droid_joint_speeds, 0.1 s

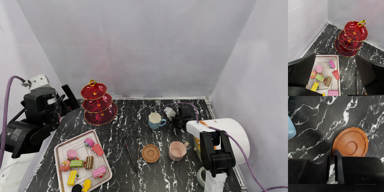R joints 6 117 76 -9 -12 -46, 498 -247 22, 60 26 -76, 71 -61 35, 7. L joints -14 75 104 -52 -37 -23, 334 309 421, 86 40 -31, 46 -88 13, 94. Camera -52 -33 857, 70 0 -71, 0 -100 0

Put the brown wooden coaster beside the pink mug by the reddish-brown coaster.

[0.01, -0.03, 0.07, -0.11, -0.02, -0.04, 1.00, 0.00, 0.00, 0.00, 0.00, 0.00, 0.00, 0.01]
